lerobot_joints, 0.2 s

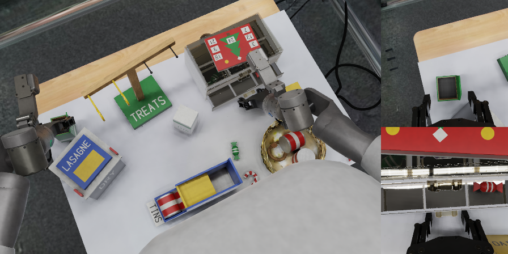R joints -7 33 -26 -84 49 33 -21, 376 -282 19, 50 1 -87, 2 -100 0, 50. L joints -27 38 47 -83 -72 46 29, 500 219 122, 48 -9 -87, -19 -98 -1, 63. Camera 123 31 1012, 24 -12 -96, -44 -90 0
{"right_j1.pos": -6.8, "right_j2.pos": 33.2, "right_j3.pos": -26.4, "right_j4.pos": -84.3, "right_j5.pos": 49.3, "right_j6.pos": 32.7, "right_j7.pos": -20.6, "right_grip.pos": 68, "left_j1.pos": -27.1, "left_j2.pos": 38.1, "left_j3.pos": 47.4, "left_j4.pos": -83.3, "left_j5.pos": -71.9, "left_j6.pos": 46.1, "left_j7.pos": 29.1, "left_grip.pos": 87}

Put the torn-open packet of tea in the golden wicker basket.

{"right_j1.pos": -6.8, "right_j2.pos": 33.2, "right_j3.pos": -26.4, "right_j4.pos": -84.3, "right_j5.pos": 49.3, "right_j6.pos": 32.7, "right_j7.pos": -20.6, "right_grip.pos": 11, "left_j1.pos": -27.5, "left_j2.pos": 36.9, "left_j3.pos": 48.4, "left_j4.pos": -80.4, "left_j5.pos": -70.0, "left_j6.pos": 44.5, "left_j7.pos": 27.1, "left_grip.pos": 89}
